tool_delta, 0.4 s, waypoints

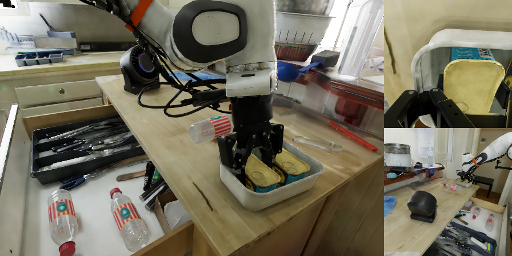R 135 283 332, 14 95 -28, 89 0 45, 64. Camera 312, 2 47 88, 100 -4 0

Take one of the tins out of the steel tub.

R501498496500501499501
